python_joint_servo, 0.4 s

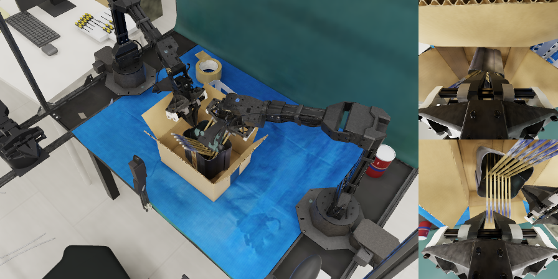R joints 16 1 14 -23 68 -71, -32 -82 200, 31 24 -92, -11 97 22, 15. L joints -9 4 20 1 47 169, -65 50 143, -4 -33 -94, 100 2 -5, 0. Camera -617 -523 1074, 46 41 -79, 67 -74 0
right.servo_j([0.286, 0.013, 0.241, -0.406, 1.194, -1.231])
right.gripper.move(0.015)
left.servo_j([-0.158, 0.078, 0.345, 0.011, 0.813, 2.951])
left.gripper.move(0.000)

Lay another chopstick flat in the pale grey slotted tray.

right.servo_j([0.280, 0.027, 0.241, -0.413, 1.195, -1.227])
left.servo_j([-0.154, 0.088, 0.346, 0.005, 0.825, 2.955])
